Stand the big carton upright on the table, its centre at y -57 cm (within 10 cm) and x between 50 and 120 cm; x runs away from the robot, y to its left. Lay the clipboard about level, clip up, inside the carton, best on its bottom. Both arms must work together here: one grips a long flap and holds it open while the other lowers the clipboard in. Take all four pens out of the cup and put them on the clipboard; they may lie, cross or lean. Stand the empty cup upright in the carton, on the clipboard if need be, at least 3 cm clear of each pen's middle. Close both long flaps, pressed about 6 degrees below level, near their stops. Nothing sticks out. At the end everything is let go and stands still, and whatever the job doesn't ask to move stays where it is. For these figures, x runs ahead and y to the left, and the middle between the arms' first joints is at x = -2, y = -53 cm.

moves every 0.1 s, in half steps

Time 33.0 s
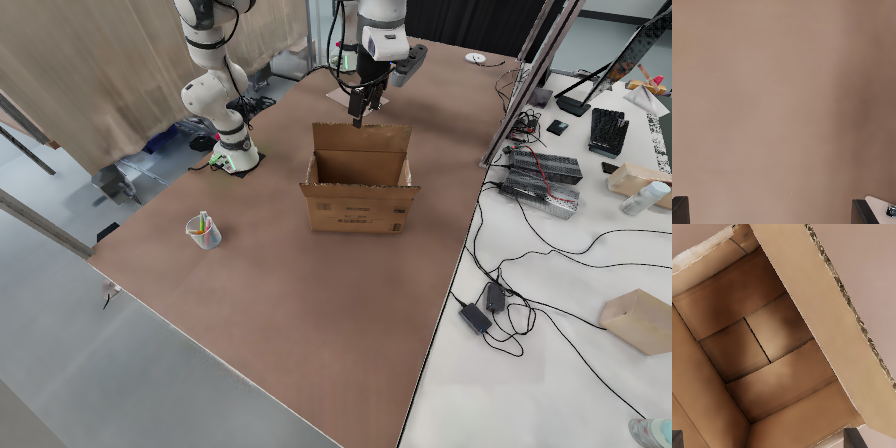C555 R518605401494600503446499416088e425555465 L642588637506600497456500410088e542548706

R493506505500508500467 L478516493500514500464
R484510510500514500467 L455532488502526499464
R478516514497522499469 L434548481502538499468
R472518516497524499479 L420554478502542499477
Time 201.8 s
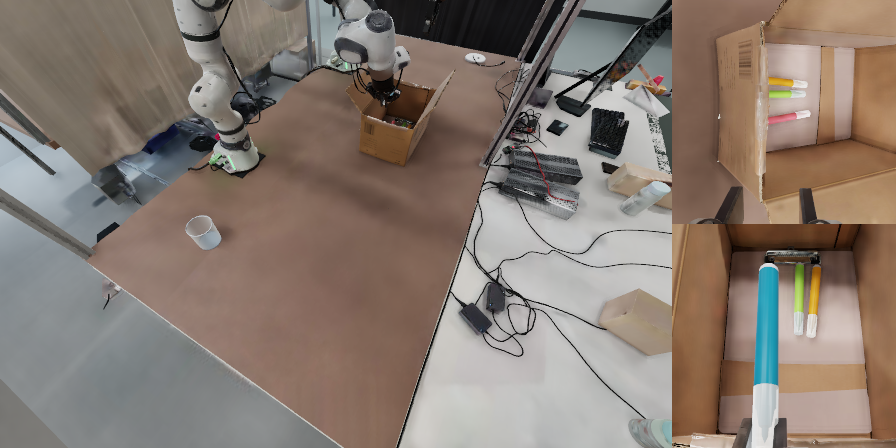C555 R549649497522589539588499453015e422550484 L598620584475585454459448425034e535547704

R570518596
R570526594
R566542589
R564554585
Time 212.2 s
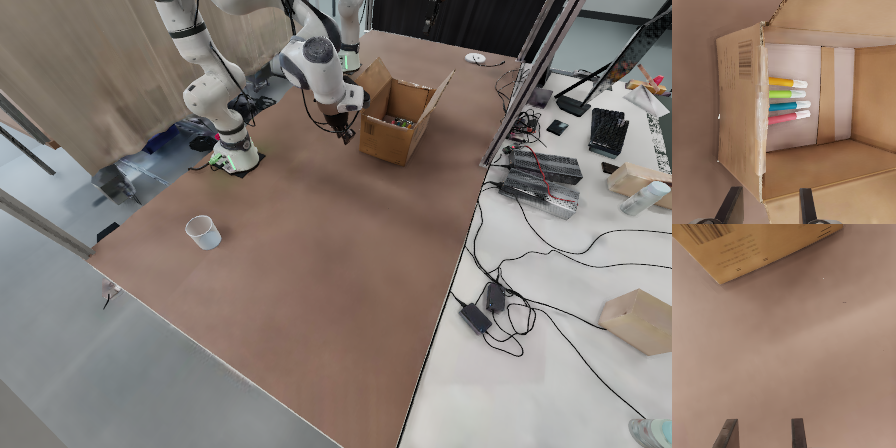C555 R507650444519593532562515423033e399545482 L598620584475585454459448425034e535547704

R432494429493524511500
R431494431493524511500
R429494432493524511500
R427494432493524511500
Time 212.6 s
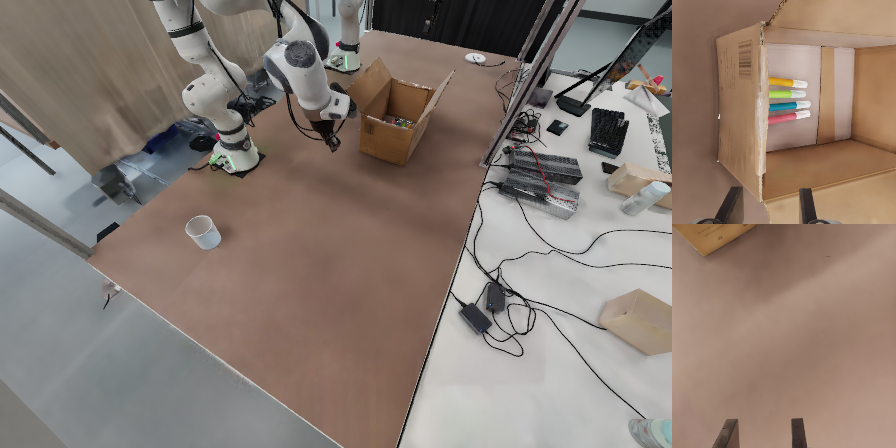C555 R494651434517594529550517415033e394545483 L598620584475585454459448425034e535547704

R425494433493526511500
R427494437493524511500
R425494438493526509500
R421496439491526510500
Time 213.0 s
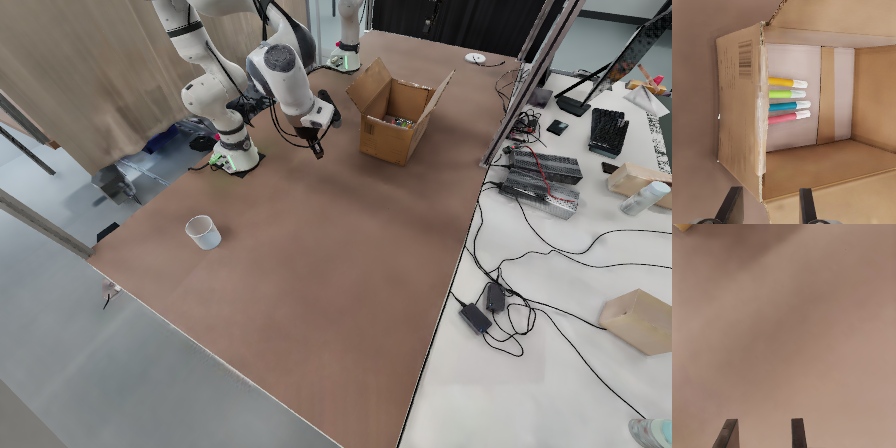C555 R483651426516595526539519410033e390545485 L598620584475585454459448425034e535547704

R422496441491526510500
R419494444491526510500
R419494444493526509500
R419494446493524509500
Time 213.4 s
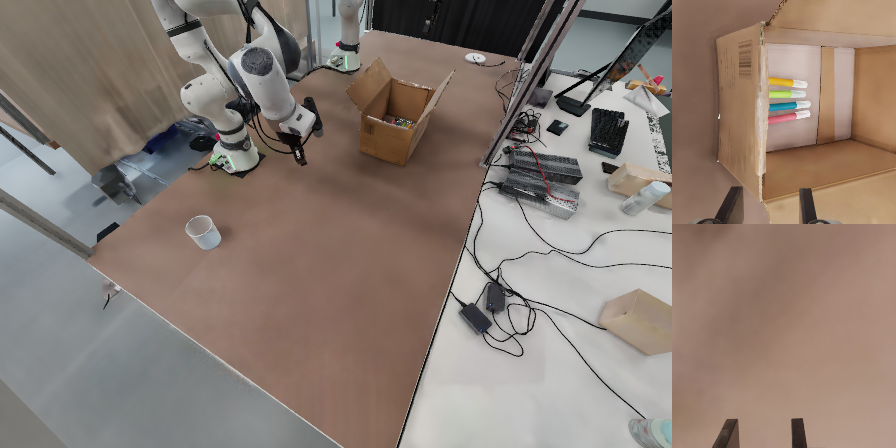C555 R470652419514596523527519405033e386545488 L598620584475585454459448425034e535547704

R415494445493526509500
R413494446491526510500
R415494447491526510500
R414494450491526510500
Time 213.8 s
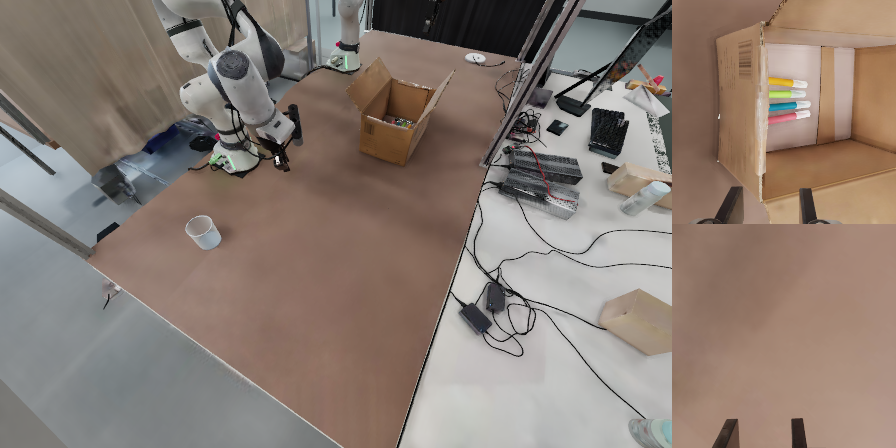C555 R457652413513597520514518403033e382545491 L598620584475585454459448425034e535547704

R413494452490526508500
R413494452490526508500
R409494454490526508500
R407494454490526508500
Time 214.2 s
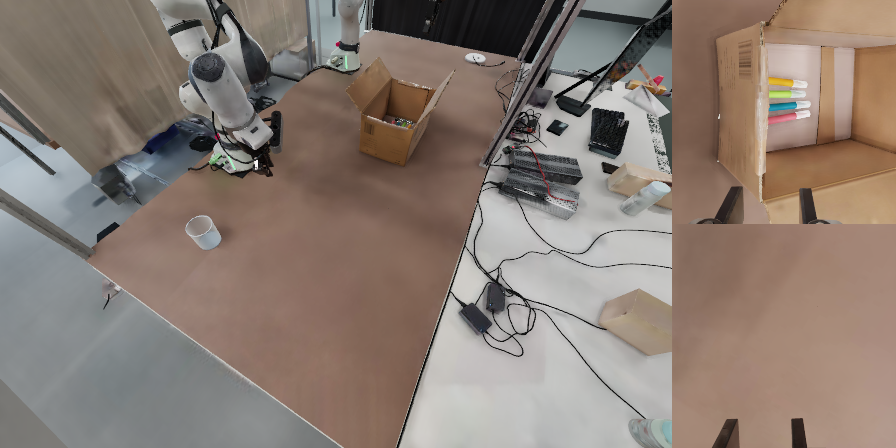C555 R446653409512598517503517402033e380546494 L598620584475585454459448425034e535547704

R410496456490526508500
R408496456490526508500
R406496457490526508500
R408496456490526508500
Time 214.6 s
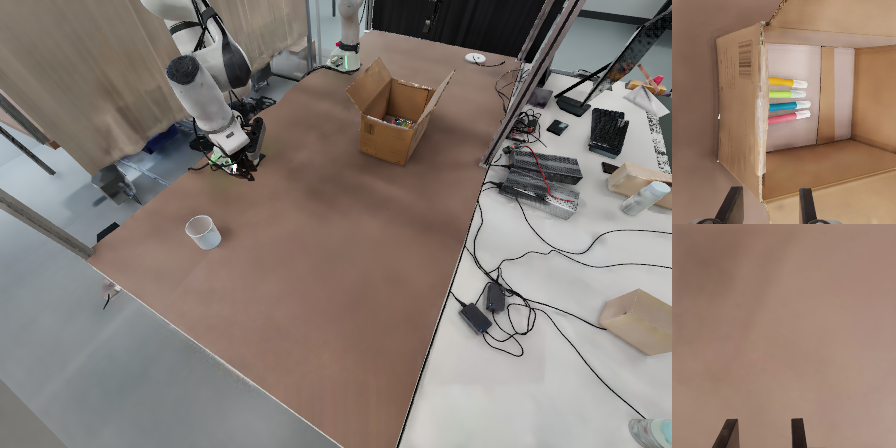C555 R430654404510598514489516402033e377547498 L598620584475585454459448425034e535547704

R406494457488526508500
R405494455488526508500
R405494455488526508500
R405496455488526508500
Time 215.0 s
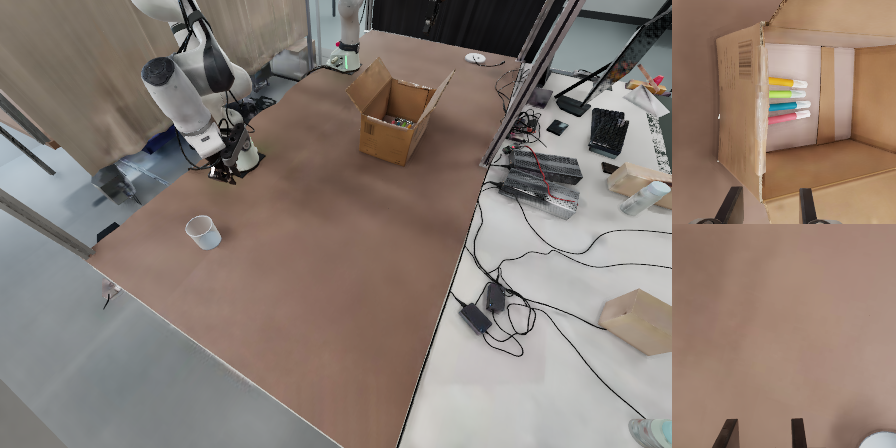C555 R417655401509599512477514404033e376547501 L598620584475585454459448425034e535547704

R403496454488526508500
R406498451486526509500
R403498449486526509500
R403498448486526509500
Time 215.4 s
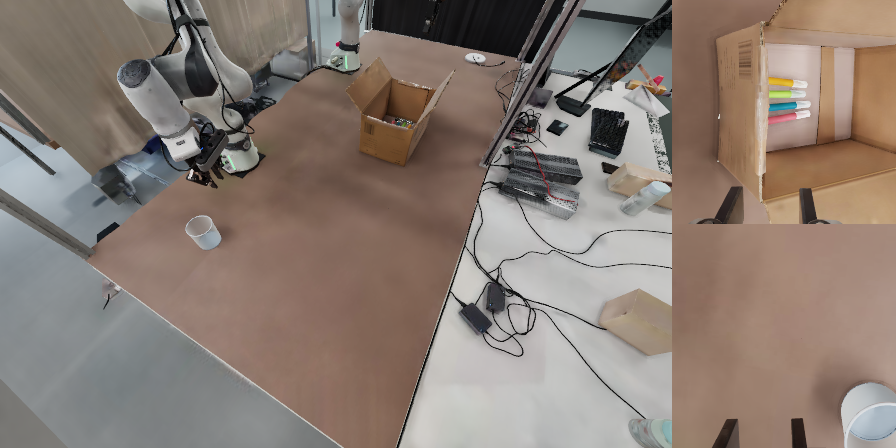C555 R405655399507599510467512406033e377548503 L598620584475585454459448425034e535547704

R403498449486526509500
R401498448487526511500
R399498449487526511500
R403500449489524510500
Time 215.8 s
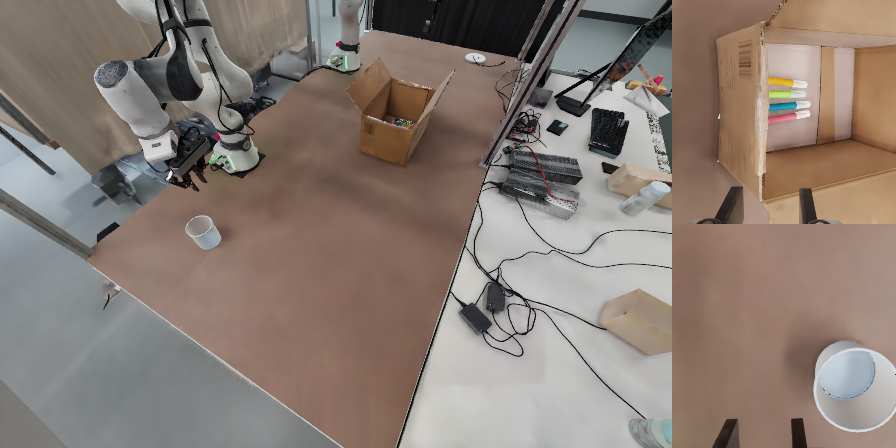C555 R390656395506600506454508411033e377548504 L598620584475585454459448425034e535547704

R426498452491520510500
R434498451491516510500
R440498451491514510500
R440496451491514512500
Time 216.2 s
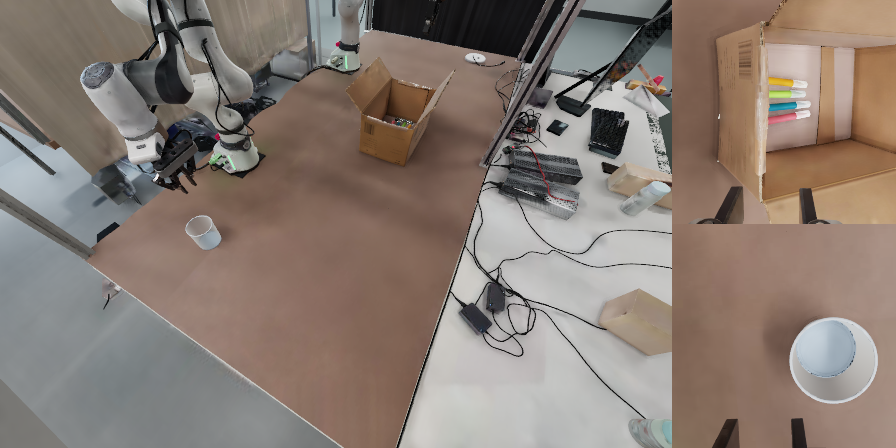C555 R382657394505600504448506415033e377548504 L598620584475585454459448425034e535547704

R443494452493512511500
R447492453493512511500
R454492453493510509500
R455492452493508509500
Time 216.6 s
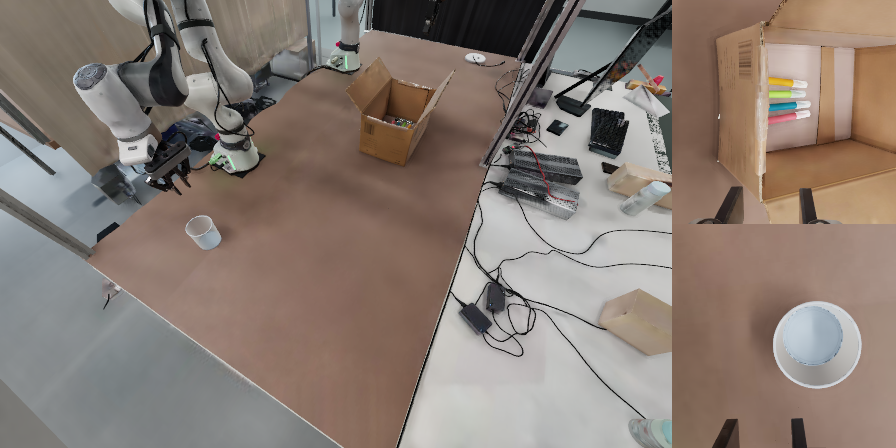C555 R378657393504600503444505417033e378547503 L598620584475585454459448425034e535547704

R456492454493508509500
R457492456495508510500
R457492456495508510500
R464492458495506510500
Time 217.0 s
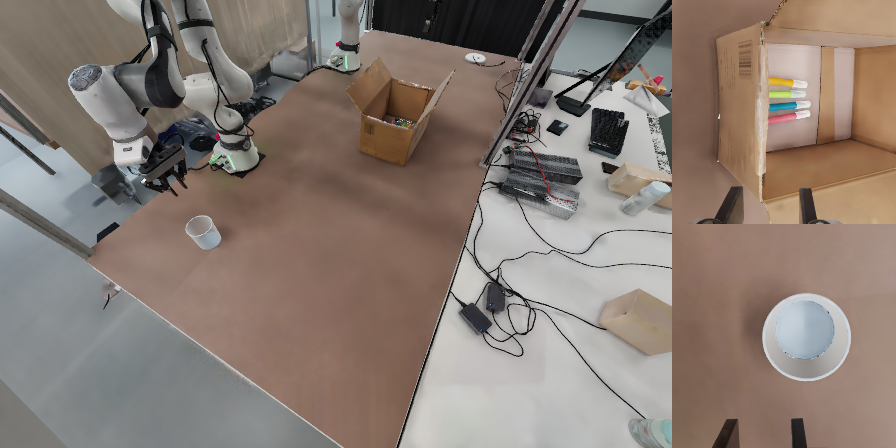C555 R375658392504600503442504419033e378547502 L598620584475585454459448425034e535547704

R468490458494504508500
R471490461494504508500
R473490461493504509500
R474490463493502509500
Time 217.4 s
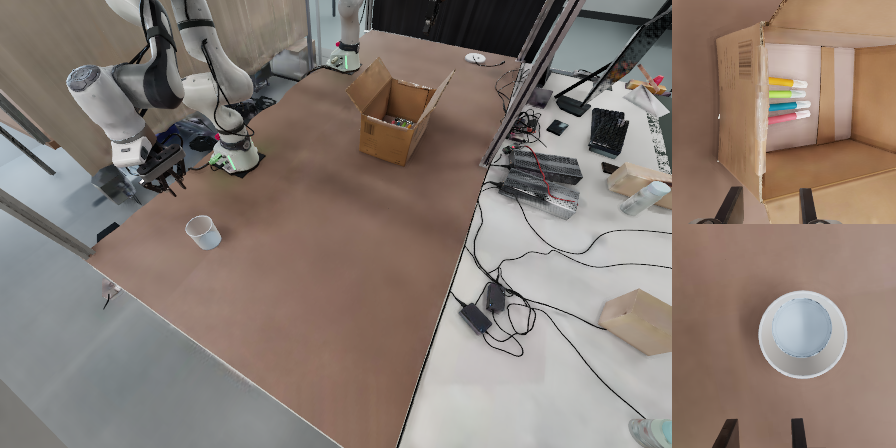C555 R374657391503600502442504419033e378547502 L598620584475585454459448425034e535547704

R476490462494502508500
R480492469496502506500
R486496478
R491500486
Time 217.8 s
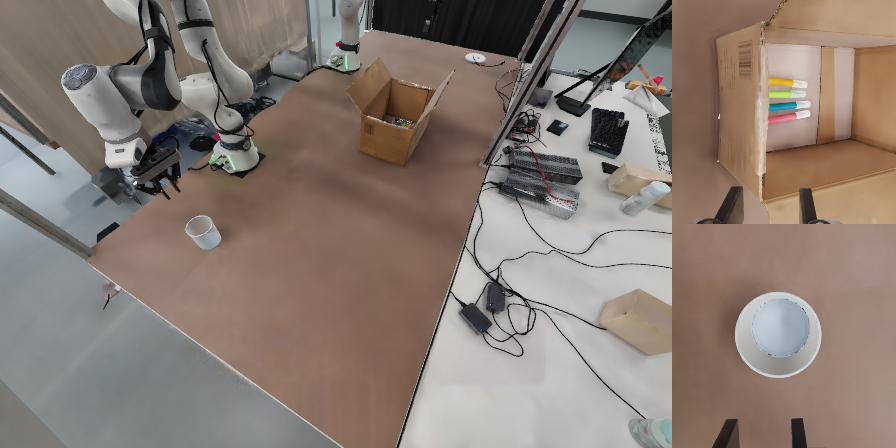C555 R372656387500600500441500419033e379547500 L598620584475585454459448425034e535547704

R496502495
hold
R501498504
R503498503
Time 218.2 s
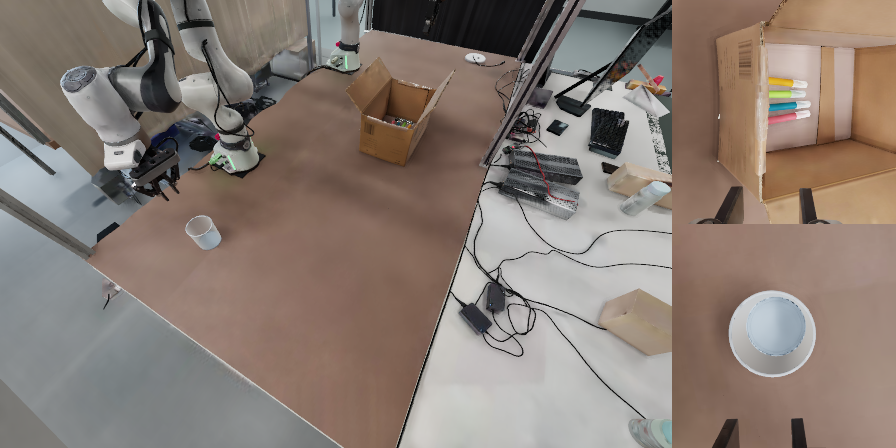C555 R371657386500600500441500419033e379546498 L598620584475585454459448425034e535547704

R503498503
R503498503
R503498503
R503498503
R503498503
R503498503
R503498503
R504498505
R502500506
R502502506
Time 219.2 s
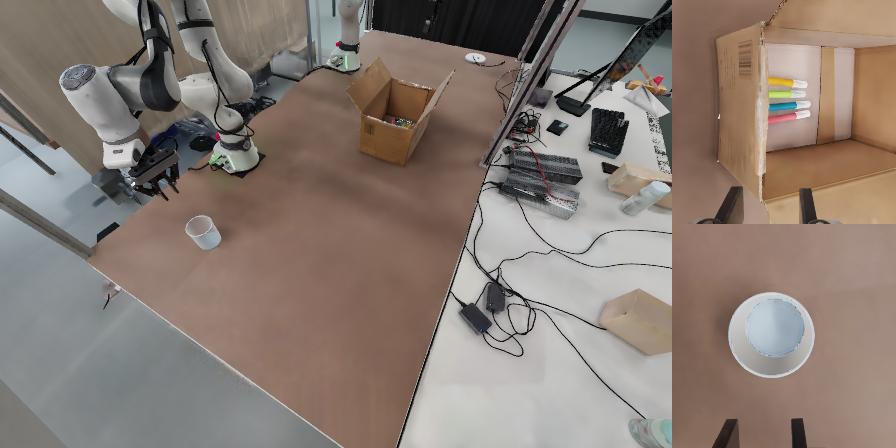C555 R371656386500600499441500419033e379546499 L598620584475585454459448425034e535547704

R502502506
R502502506
R501502504
hold
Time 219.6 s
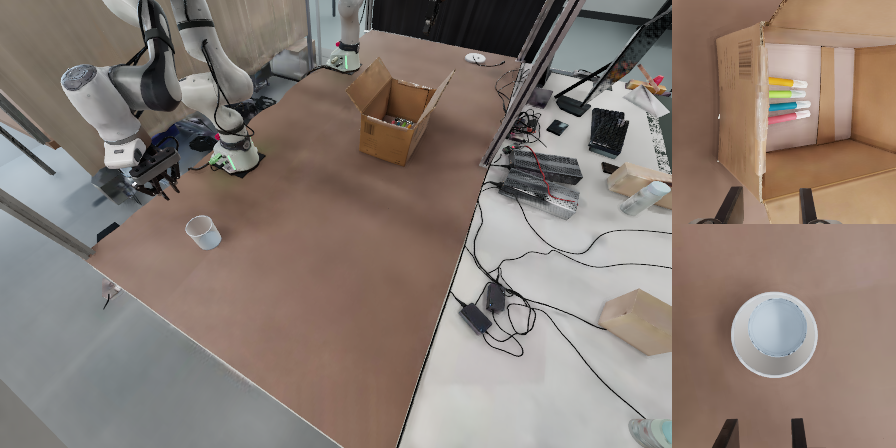C555 R372656387500600500441500419033e379546499 L598620584475585454459448425034e535547704

hold
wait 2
R513522502501500502505
R527544505501500502505
R542562504
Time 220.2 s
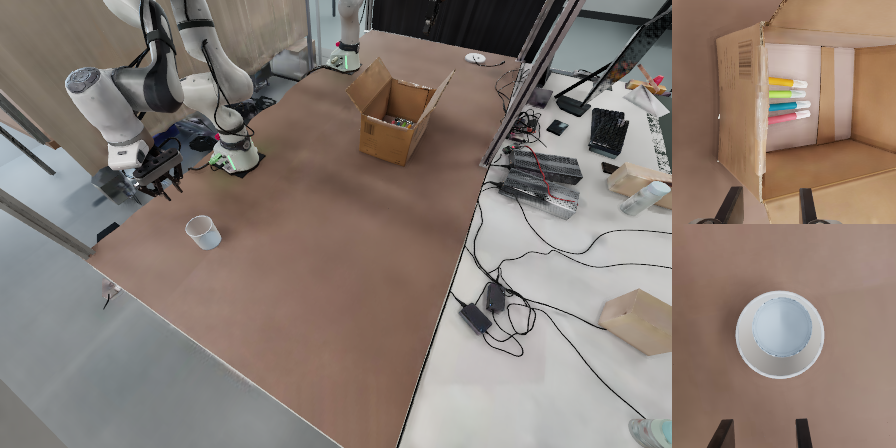C555 R373659388500600500441501420038e379546499 L598620584475585454459448425034e535547704

R551574501
R554580498
R554582496
R551582495
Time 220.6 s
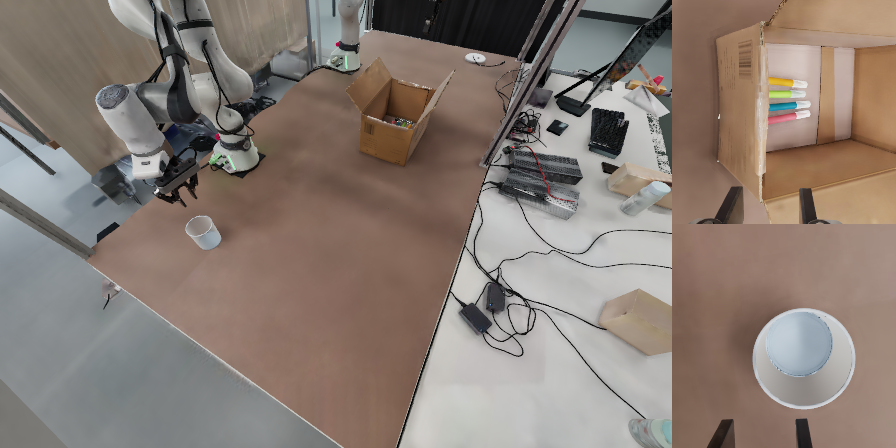C555 R380669390500600500441500419038e380546495 L598620584475585454459448425034e535547704

R549582493
R540582492
R533582491
R524580489
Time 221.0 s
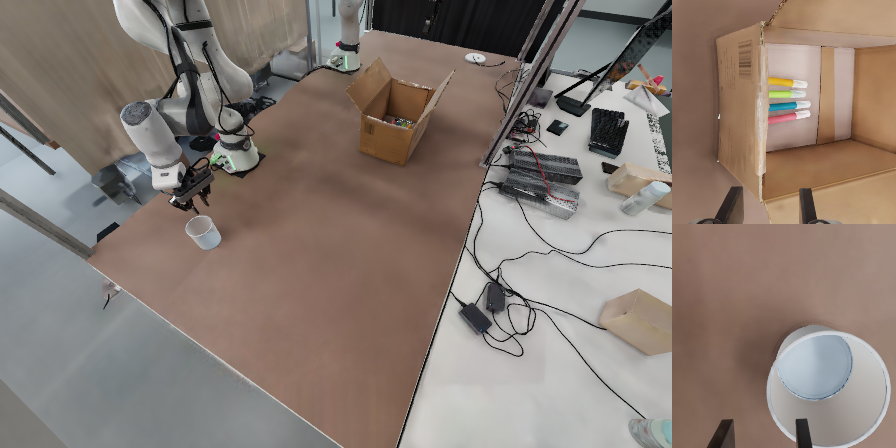C555 R385680391499600500441500419038e383545488 L598620584475585454459448425034e535547704

R515574488
R511562488
R506552487
R504544488
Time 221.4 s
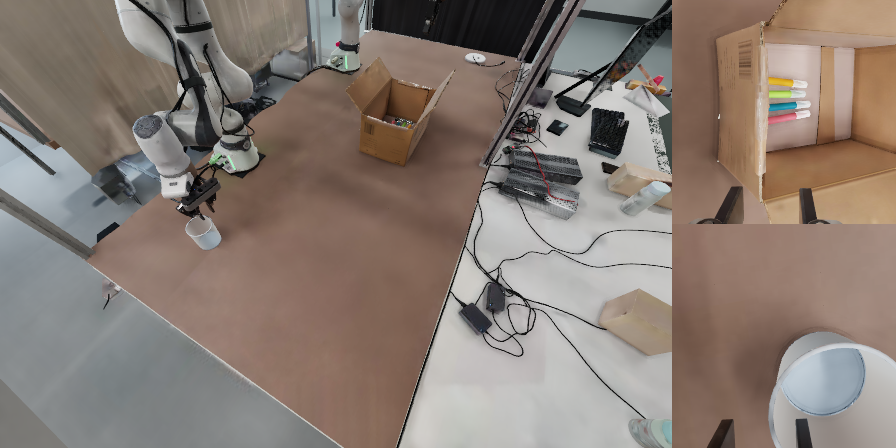C555 R386688391499600500440500420038e385545481 L598620584475585454459448425034e535547704

R504538488
R504530488
R504528488
R502526489
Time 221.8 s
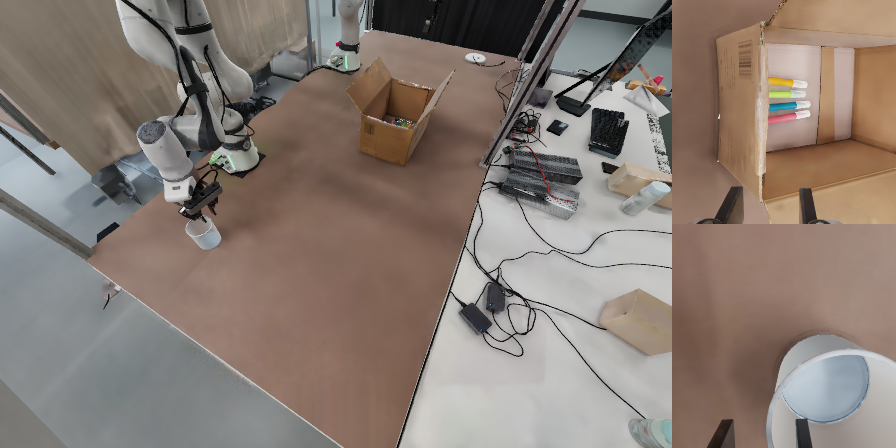C555 R386691390499600500440500420038e387545477 L598620584475585454459448425034e535547704

R502528489
R503530490
R501526491
R501522491
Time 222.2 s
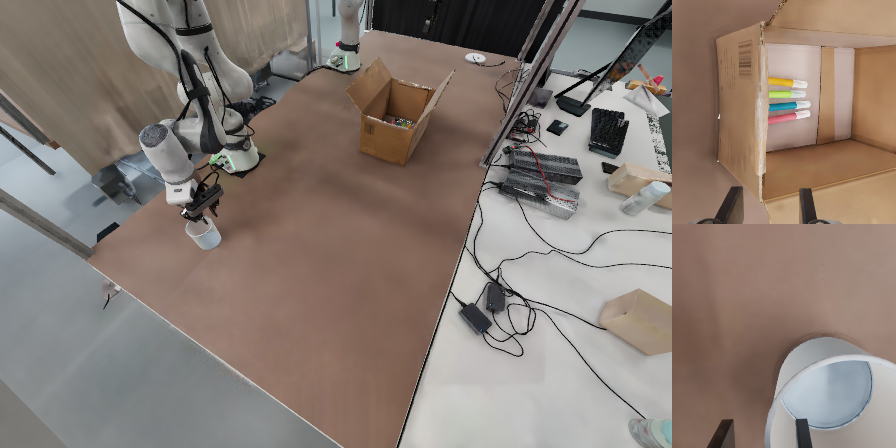C555 R386693390499600501440500420038e388546475 L598620584475585454459448425034e535547704

R501516491
R501512491
R503510490
R503510490
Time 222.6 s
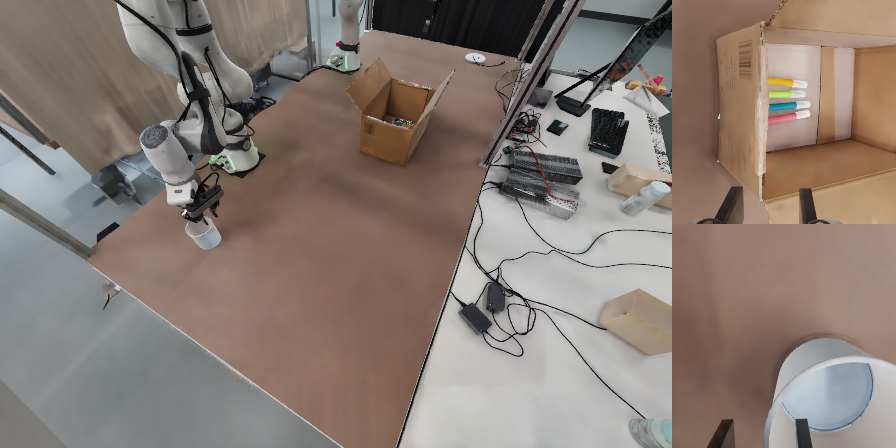C555 R386694390499600500440500420038e388546474 L598620584475585454459448425034e535547704

R501510491
R500508494
R498504494
R498500494
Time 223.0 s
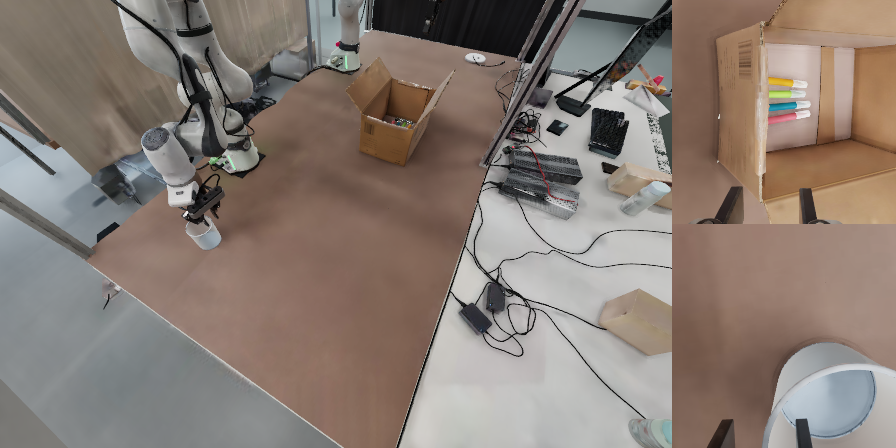C555 R386696390499600500441500419038e389546472 L598620584475585454459448425034e535547704

R498496494
R501496496
R499496498
hold
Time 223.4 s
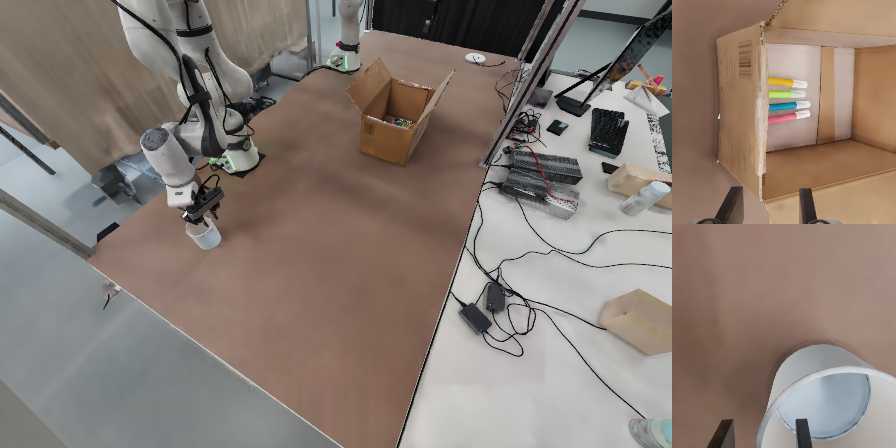C555 R386695389499600500441499419038e389546472 L598620584475585454459448425034e535547704

hold
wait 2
R501500502502500499462
R501500502502500499462
R501500502502500499465
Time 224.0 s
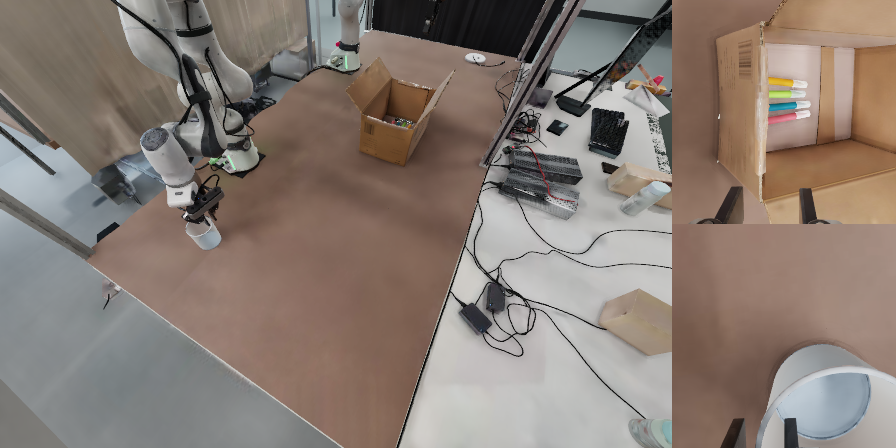C555 R386695389499600500441500419021e389546472 L598620584475585454459448425034e535547704

R501500502500500500474
R501500502500500500484
R501500502500500500491
R501500502500500500492
R501500502500500500492
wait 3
R501502504
R501502504
R501502504
R501502504
R501502504
R501502504
R501502504
R501488504
R501476504
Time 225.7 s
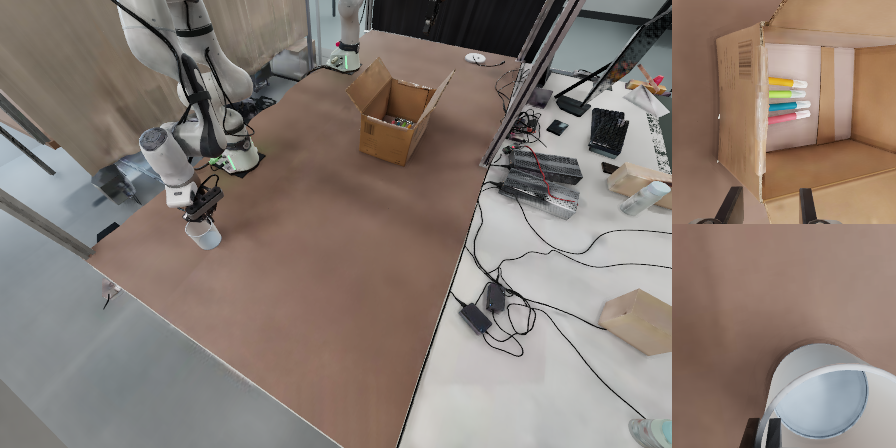C555 R386695389500600500441500420008e388546472 L598620584475585454459448425034e535547704

R501452504
R502430506
R501410504
R499398503
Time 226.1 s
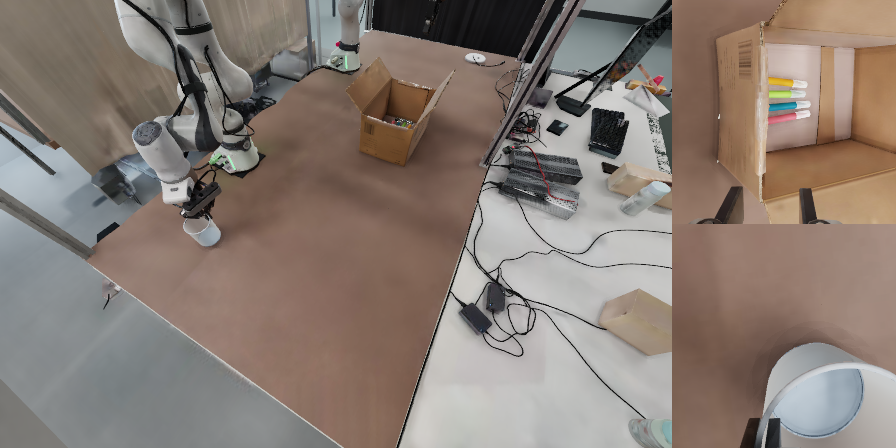C555 R387688389500600502442502419007e386545478 L598620584475585454459448425034e535547704

R498394505
R496394506494504502493
R494422506494504502493
R491450505495504504493
